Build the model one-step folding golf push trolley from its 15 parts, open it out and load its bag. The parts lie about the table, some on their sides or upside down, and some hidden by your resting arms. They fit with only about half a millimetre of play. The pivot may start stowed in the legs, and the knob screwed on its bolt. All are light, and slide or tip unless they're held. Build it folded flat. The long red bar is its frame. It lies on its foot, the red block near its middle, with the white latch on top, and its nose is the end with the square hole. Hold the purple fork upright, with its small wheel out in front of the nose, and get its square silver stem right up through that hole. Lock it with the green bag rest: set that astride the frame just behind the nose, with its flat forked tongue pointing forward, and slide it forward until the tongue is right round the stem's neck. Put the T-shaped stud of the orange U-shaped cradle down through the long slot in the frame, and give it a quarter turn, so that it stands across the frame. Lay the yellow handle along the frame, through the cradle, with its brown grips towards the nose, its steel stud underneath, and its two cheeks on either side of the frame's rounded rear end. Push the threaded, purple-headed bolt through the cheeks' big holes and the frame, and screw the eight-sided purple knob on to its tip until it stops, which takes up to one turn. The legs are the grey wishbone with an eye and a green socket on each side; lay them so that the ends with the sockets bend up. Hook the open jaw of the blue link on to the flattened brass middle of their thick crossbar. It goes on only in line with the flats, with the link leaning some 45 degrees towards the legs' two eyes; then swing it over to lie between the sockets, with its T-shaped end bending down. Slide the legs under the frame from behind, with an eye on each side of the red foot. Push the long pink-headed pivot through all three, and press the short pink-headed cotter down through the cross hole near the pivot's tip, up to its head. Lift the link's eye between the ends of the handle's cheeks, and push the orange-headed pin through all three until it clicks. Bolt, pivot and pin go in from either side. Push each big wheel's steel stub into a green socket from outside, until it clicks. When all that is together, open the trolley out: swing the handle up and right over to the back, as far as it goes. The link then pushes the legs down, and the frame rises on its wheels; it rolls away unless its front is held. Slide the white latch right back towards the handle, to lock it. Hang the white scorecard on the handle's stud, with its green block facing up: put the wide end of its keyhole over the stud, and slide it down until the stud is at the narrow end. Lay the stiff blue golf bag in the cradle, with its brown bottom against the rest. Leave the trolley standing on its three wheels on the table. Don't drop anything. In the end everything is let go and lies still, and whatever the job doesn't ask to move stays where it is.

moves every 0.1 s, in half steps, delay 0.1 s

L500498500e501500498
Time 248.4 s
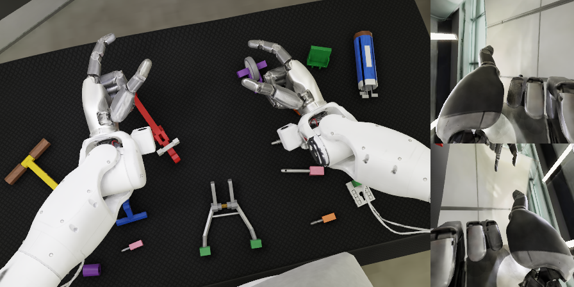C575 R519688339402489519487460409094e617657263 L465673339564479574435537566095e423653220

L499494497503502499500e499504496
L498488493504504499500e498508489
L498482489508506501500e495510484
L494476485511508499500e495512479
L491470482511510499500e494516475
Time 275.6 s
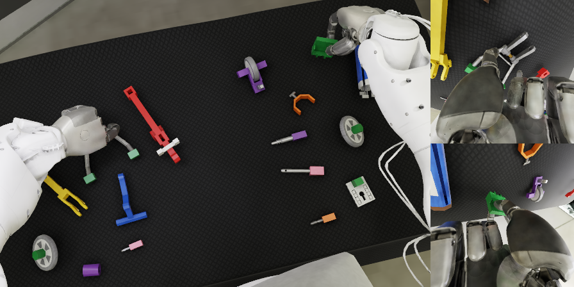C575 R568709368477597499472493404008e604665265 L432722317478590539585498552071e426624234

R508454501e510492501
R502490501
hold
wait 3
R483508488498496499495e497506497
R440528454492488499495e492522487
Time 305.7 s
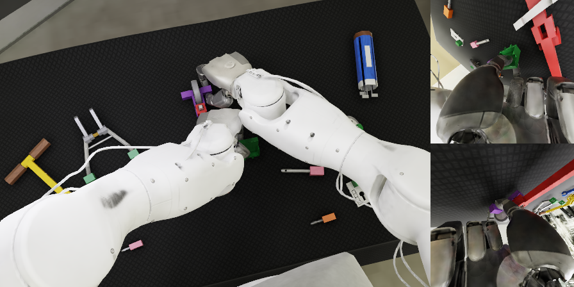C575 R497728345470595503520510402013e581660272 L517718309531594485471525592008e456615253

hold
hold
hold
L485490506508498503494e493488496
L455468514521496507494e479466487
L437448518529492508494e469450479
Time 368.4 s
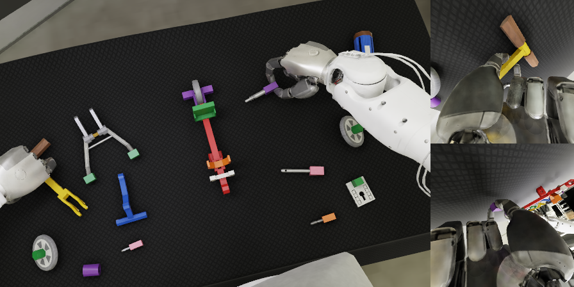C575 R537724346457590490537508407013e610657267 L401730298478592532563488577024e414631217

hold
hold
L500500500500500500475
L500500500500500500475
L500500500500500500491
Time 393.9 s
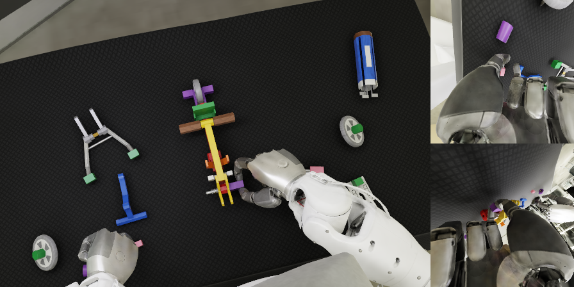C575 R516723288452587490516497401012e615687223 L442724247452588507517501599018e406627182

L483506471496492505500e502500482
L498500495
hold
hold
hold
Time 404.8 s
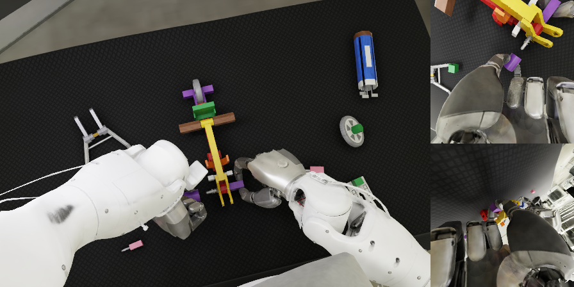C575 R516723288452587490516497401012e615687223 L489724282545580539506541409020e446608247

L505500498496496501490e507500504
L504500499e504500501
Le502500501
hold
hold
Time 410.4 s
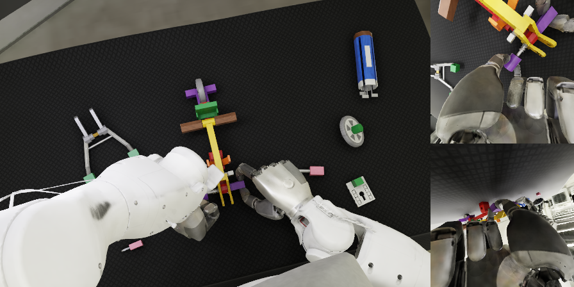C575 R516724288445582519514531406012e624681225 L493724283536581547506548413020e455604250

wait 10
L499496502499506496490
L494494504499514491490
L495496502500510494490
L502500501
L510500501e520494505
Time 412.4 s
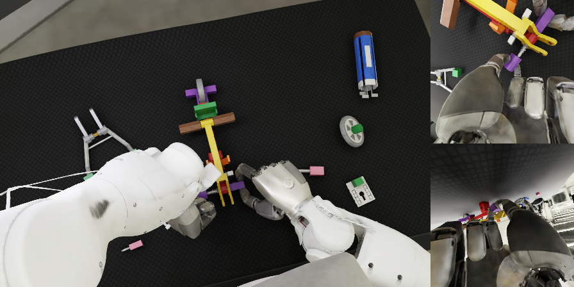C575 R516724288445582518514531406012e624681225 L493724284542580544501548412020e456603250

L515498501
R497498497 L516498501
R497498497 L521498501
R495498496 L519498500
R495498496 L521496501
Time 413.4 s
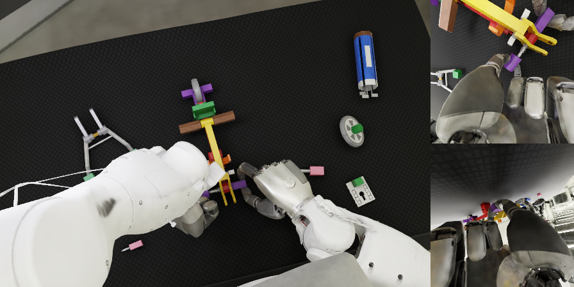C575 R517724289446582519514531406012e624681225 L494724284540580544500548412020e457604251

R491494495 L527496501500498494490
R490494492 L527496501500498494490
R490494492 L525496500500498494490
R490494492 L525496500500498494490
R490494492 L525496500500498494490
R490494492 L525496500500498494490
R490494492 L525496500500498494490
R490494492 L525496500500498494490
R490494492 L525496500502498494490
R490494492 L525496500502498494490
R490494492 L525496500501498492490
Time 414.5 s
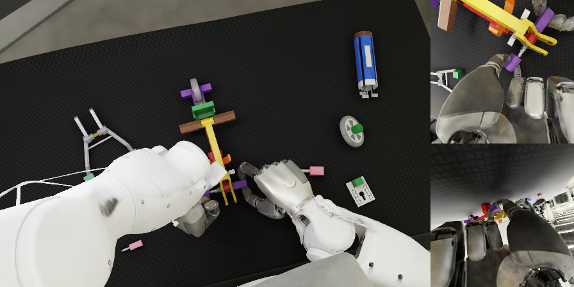C575 R517724289447582519513531406012e624681225 L494724284539581544500548412020e458604251

R490494492 L525496500501498492490
R490494492 L525496500500498494490
R490494492 L525496500500498494490
R489494494 L523496500500498494490
R487492494 L523496500501498492490
R488492492 L517496500500498494490
R488494492 L513496498
R490494492 L510498497
R490494492 L507498498
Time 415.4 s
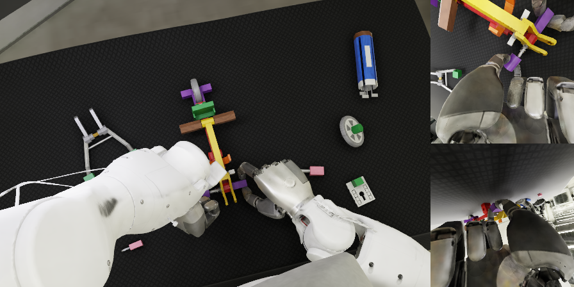C575 R517724289446582519514531406012e624681225 L494724284540581544501547412020e458603251

R489494494 L507498498501500498490
R491494495 L504498499
R491494495 L503498499
R493494496 L501500498
R495496496 L500500500
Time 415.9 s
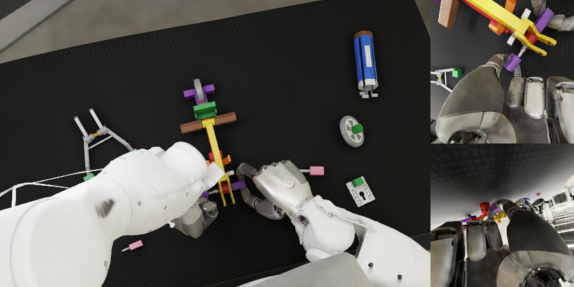C575 R516724288446582519514531406012e624681225 L493724284541580543501547412019e457603250

R495496496 L500500500
R497498497 L498500499
L496500499502500501490
L496500501
L494500500
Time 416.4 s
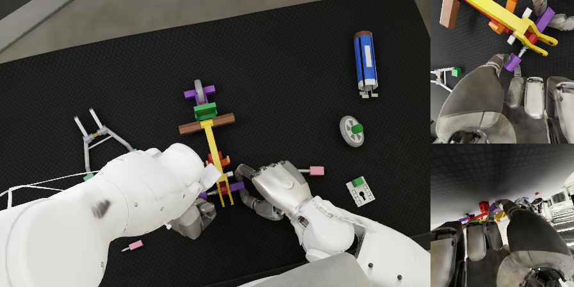C575 R516723288445581518515531406012e624681225 L492724283541580544501547412019e456603250

L492500499501500503490
L494500500
L496500501
hold
hold
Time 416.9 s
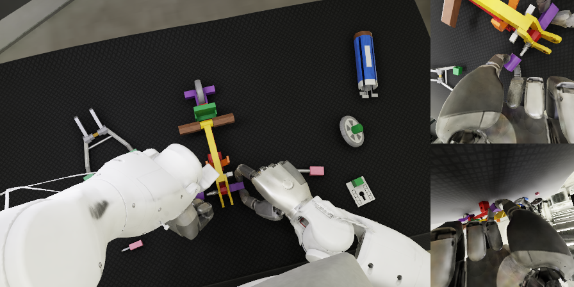C575 R516723288445581518515531406012e624681225 L491724283540580544500548412019e456601249

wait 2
L496488501e499490496
L487460500e494464485
L476424496e490434469
L470398490499500502490e487414453
L470386483e485408438
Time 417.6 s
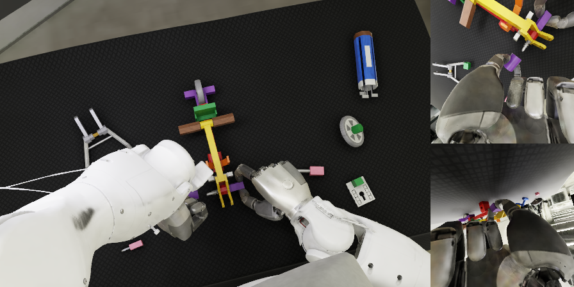C575 R516723288445581518515531406012e624681225 L487709282540581543500547412019e454591243

L475388474e486410430
L481402470e491424429
L488424473e494442439
L493454483e495466460
L496482492e497488484
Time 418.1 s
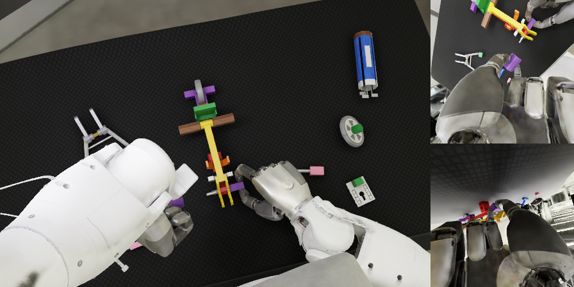C575 R516723288445581518515531406012e624681225 L482687275540581544500548412019e452573229

hold
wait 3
L500500500e500500500
L501502503502502501490e500500500
L501502503504504499490e498502499
L503502503504508499490e496502501
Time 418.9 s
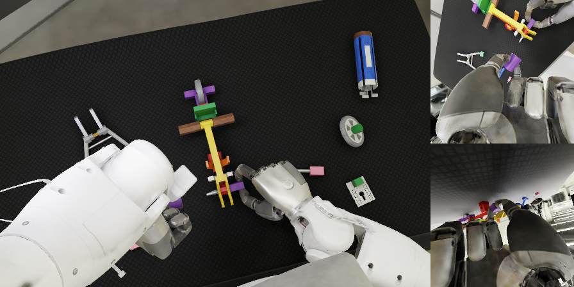C575 R516723288445581518515531406012e624681225 L482686275540580544499549413019e451572227

L504502506504510499490e496504501
L508502507507512498490e493504502
L510502508510516497490e491506501
L510502508510518497490e491506501
L512502508510520497490e489508501
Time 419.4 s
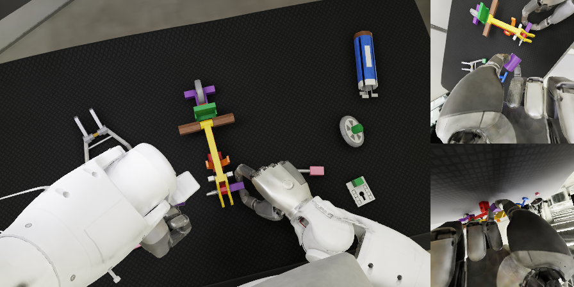C575 R516723288445581518515531406012e624681225 L484687277547576544488555417019e449573227

L514502509511522498490e489508502
L516500508511524498490e489508502
L518500508514528496490e487510502
L522500510515530494490e485510501
L525498508515530494490e485512501
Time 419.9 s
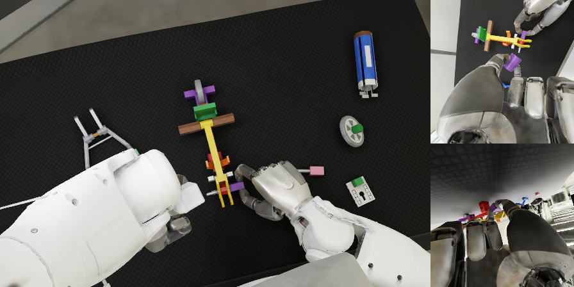C575 R516723288445581518515531406012e624681225 L488687279560570539470565430019e446576227

L525498507515532494490e485512501
L526496505515534494490e483512500
L529494502516536495490e483512500
L532494500517538493490e483514500
L530494498517538493490e481514500
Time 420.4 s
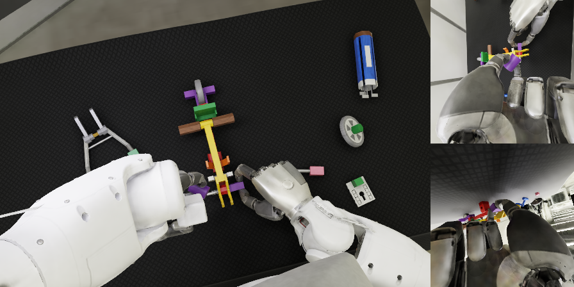C575 R516723288445581518515531406012e624681225 L496686281574561527453576455019e441579227

L531492496517540493490e482514498
L532490494517542493490e482516498
L529490489519542494490e480516497
L528490486518544496490e480516497
L528490486518544496490e482518498
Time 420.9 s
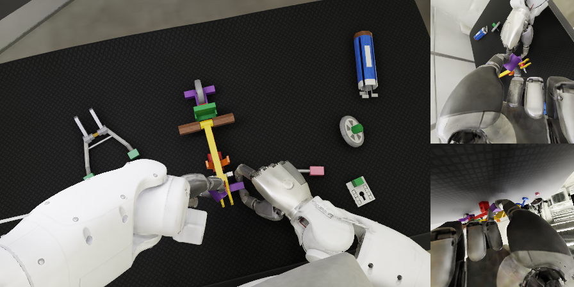C575 R516723288445581518515531406012e624681225 L504683278584555504446583490019e436583227

L525492483518546496490e480518497
L520492479520546498490e480518495
L516494478519546500490e480518495
L513494479521546501490e480518495
L508496477520546503490e481518493
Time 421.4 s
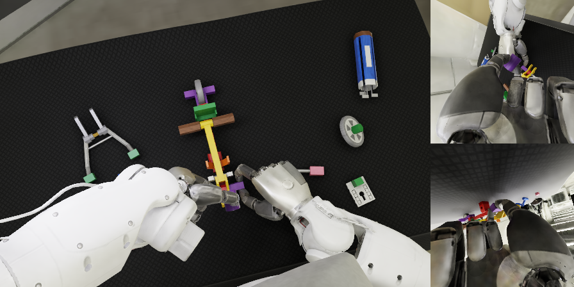C575 R516723288445581518515531406012e624681225 L509681273580556478451582530019e431588226

L503498480520546505490e481520493
L498500480521544507490e481520493
L493502483522544510490e480520491
L488504485522544510490e482520492
L482504490521542512490e482518490
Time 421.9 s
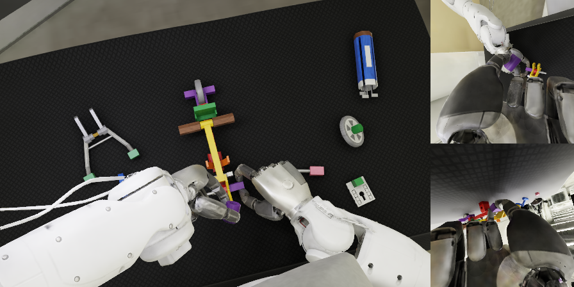C575 R516723288445581518515531406012e624681225 L508681269561569460466568565019e426593224

L479504495523540514490e482518490
L475506498524538517490e482520490
L472508503525536519490e484520490
L467506510524534521490e484518490
L464504513524532523490e485518488
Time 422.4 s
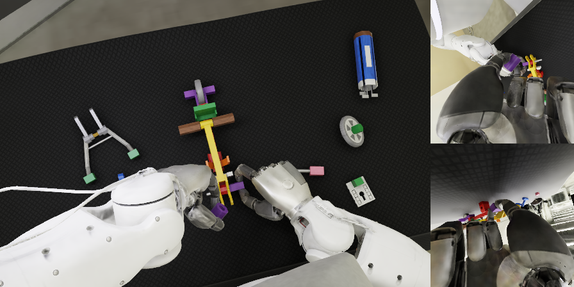C575 R516723288445581518515531406012e624681225 L500683269532586461484545588019e421598221

L462504519526528524490e485518488
L461502522525526526490e485518488
L457498525525524526490e487516487
L456494529527522526490e486516485
L455490531526520528490e487516487
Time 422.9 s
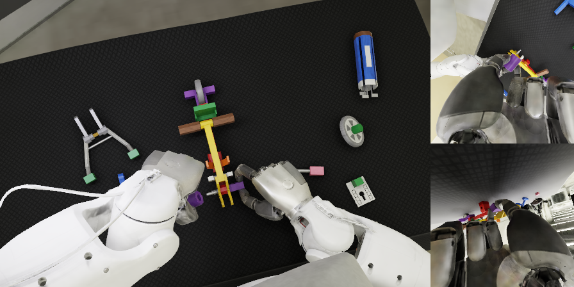C575 R516723288445581518515531406012e624681225 L489682276501598481500519598019e418603217

L455486533526516528490e489516488
L456482536524514527490e489514488
L456480536524512527490e489514488
L456476536524510527490e490514486
L457472534525508526490e490512486
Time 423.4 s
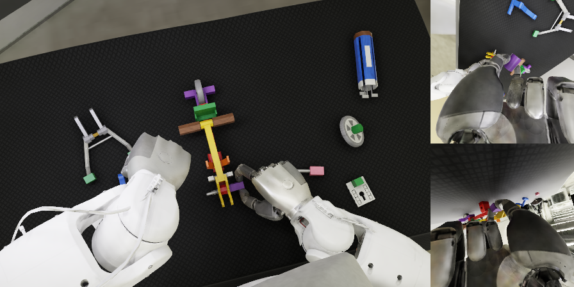C575 R516723288445581518515531406012e624681225 L477677286473596507511496599019e415606214

L457470532525506526490e490512486
L458468530523504525490e491512489
L461466527521504524490e493510489
L464464526521502524490e493510489
L467464522520500522490e494510492
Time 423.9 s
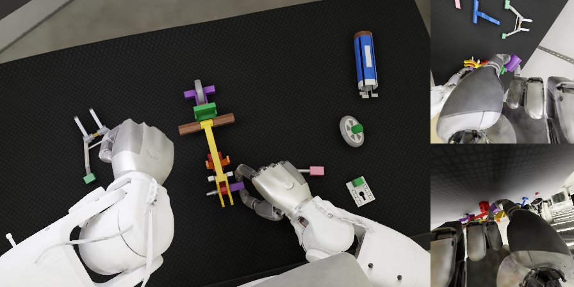C575 R516723288445581518515531406012e624681225 L466667294452583530519477595019e412609211

L468466519519500519490e495508490
L471466517518500517490e495508490
L474468514516498516490e496508492
L477470511514498515490e496506494
L480472508513498513490e496504494
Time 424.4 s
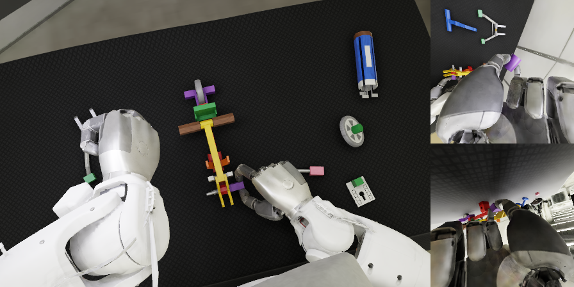C575 R516723288445581518515531406012e624681225 L458658299439568542523465591019e411611208

L483478507511498512490e498504495
L485482506509498510490e498504495
L488484504506498506490e498502495
L490488503504500506490e499496497
L496494501e499498497
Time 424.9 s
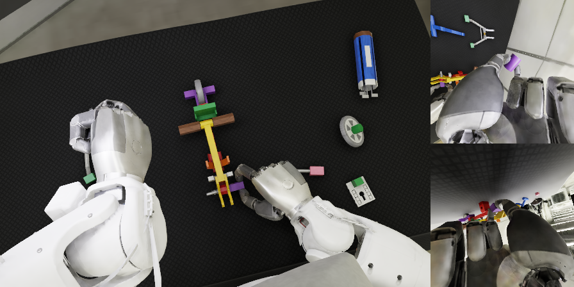C575 R516723288445581518515531406012e624681225 L455653300434559546525460588019e411612207

Le500500500
hold
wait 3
L508512503497502497490e504500508
L525552508489506494490e509498524
L543602511478512490490e520498547
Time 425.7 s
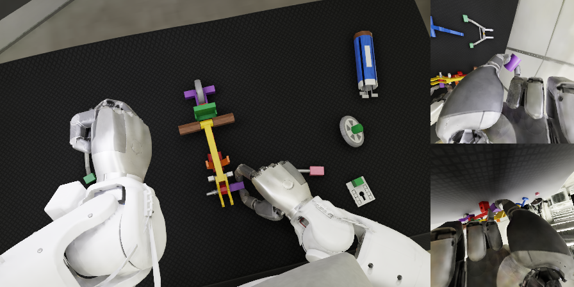C575 R516723288445581518515531406012e624681225 L457658301436562546527462589019e412612211

L558640503471518486490e529494563
L562662492467518484490e538496572
L555674481467516484490e547500580
L542670470469514487490e555502578
L524654462471512492490e561498576
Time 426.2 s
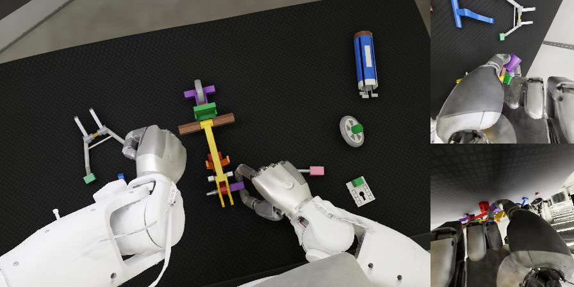C575 R516723288445581518515531406012e624681225 L470701298452582532536485592019e422613227

L510630463477510494490e560502565
L500602470482506496490e554506552
L495572477488506498490e544506538
L496540488494504500490e526504522
L499514496e510502508
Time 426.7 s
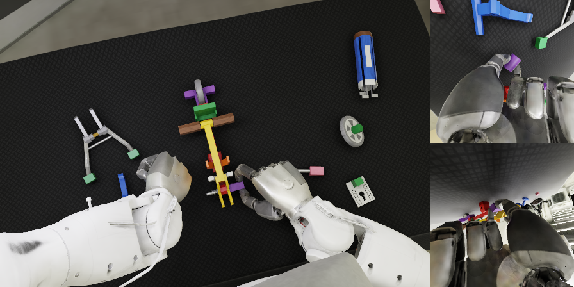C575 R516723288445581518515531406012e624681225 L470725291456587523541497591019e433613240

hold
hold
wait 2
L500508500
L498516499499498497490
L498520499e484528490
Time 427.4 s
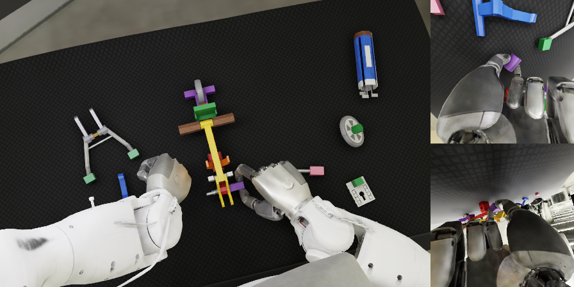C575 R516723288445581518515531406012e624681225 L470727291457587522541497591019e434615241

L500520500499500497490e481532489
L499516497
L498508499
L500506500
L500506500e482522485
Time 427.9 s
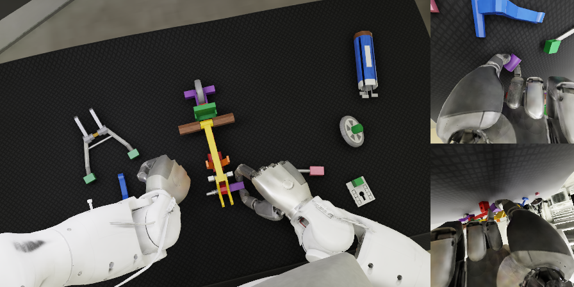C575 R516723288445581518515531406012e624681225 L470731291458588522540497591019e432620240

Le480520485
L496502499
L500500500500500500515
L500500500500500500515
L498500499500500500512
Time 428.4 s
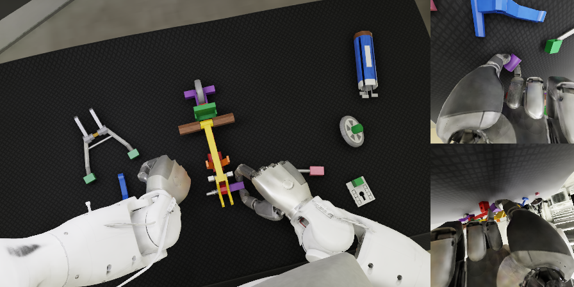C575 R516723288445581518515531406012e624681225 L470731291458588522540497591028e430622238

hold
hold
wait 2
L505490498
L510480495
L510476495
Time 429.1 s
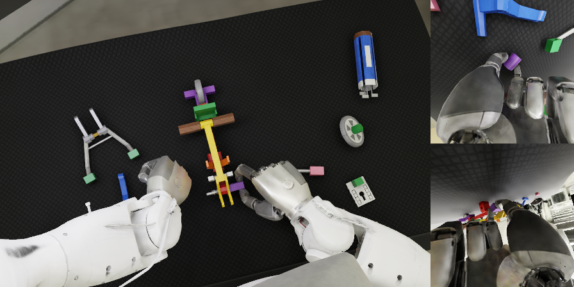C575 R516723288445581518515531406012e624681225 L471729290458588522541497591029e429621237

L510476495e479506480
L510476495e474512476
L509478493
L506488496
hold
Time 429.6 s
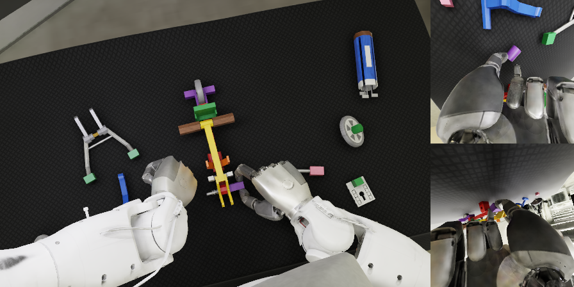C575 R516723288445581518515531406012e624681225 L474724289458588522541496591029e426621234

hold
hold
L500496500497498497500e495498496
L504484501487494487500e485496482
L508468503480492478500e472494469
L509456503478492471500e469494462
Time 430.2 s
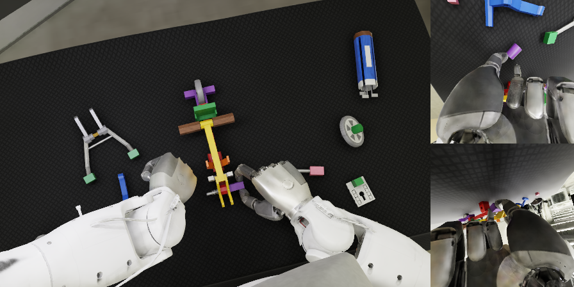C575 R516723288445581518515531406012e624681225 L475720289466593512537501593029e423620231

L512452502482494473500e471494462
L508464503489496482500e481496475
L502486501496498492500e493498489
hold
hold
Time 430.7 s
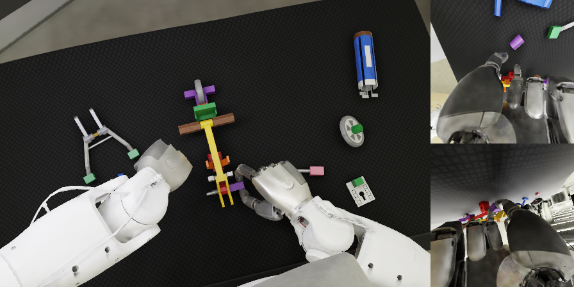C575 R516723288445581518515531406012e624681225 L477713289479598503535505594029e419620225

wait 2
L502502501497500497500e500504500
L505512504493498489500e497514497
L507522504489496477500e494528494
L508528507484496467500e491540489
L503528510484494461500e491548484
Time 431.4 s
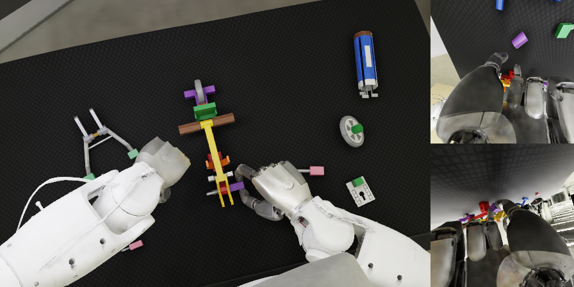C575 R516723288445581518515531406012e624681225 L478717291495600495534507594029e418625223

L497528509486492455500e491552478
L484526509488492454500e491554476
L470522509492492457500e493552472
L458520505497492461500e493546470
L453518501501492466500e493540470
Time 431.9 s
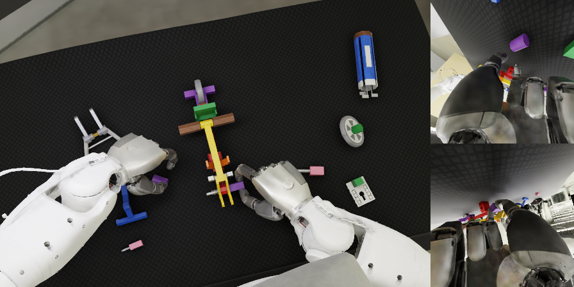C575 R516723288445581518515531406012e624681225 L472723293536593488529502596029e416637217

L453514496503492473500e496532473
L460510495503494480500e497524478
L474506495501498490500e498514487
L491502497e499506496
hold
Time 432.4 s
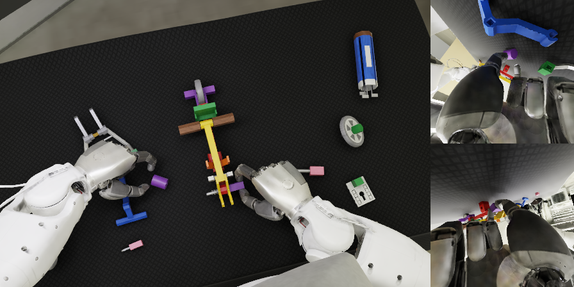C575 R516723288445581518515531406012e624681225 L464725293549587491524496597029e415643213

hold
hold
hold
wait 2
L507510498501500498505
L511520498501500498505
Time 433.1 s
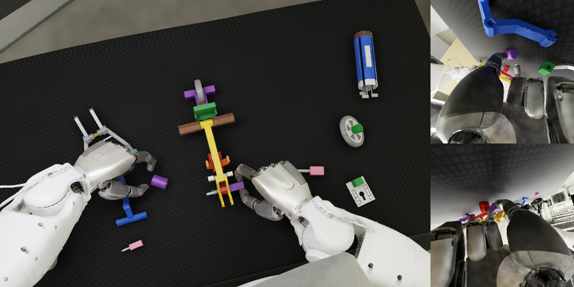C575 R516723288445581518515531406012e624681225 L464726293550586491524496597031e415644213

L513520498
L511516498
L509516499
L509516499
L511516499
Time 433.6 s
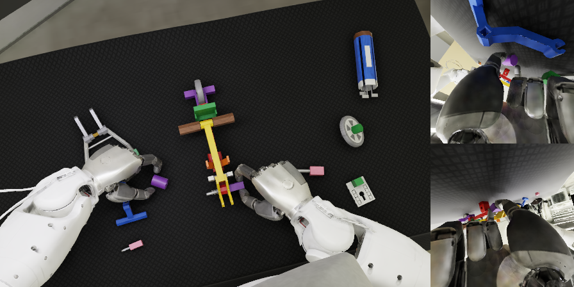C575 R516723288445581518515531406012e624681225 L467731292550586491525496597033e416646214

L506510500
hold
hold
L500500500500500500466
L500500500500500500466
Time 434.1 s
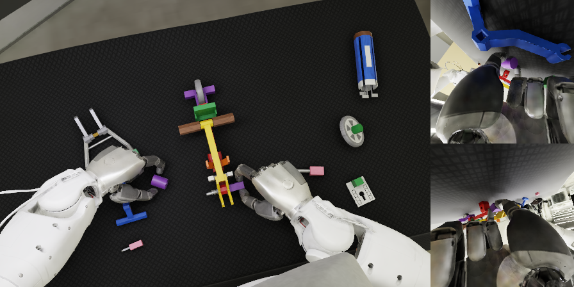C575 R516723288445581518515531406012e624681225 L468732292550586491525496597021e417647214

L500500500500500500482
L500500500500500500482
L500500500500500500482
L500488500
L500476500
L497476501
L497476501
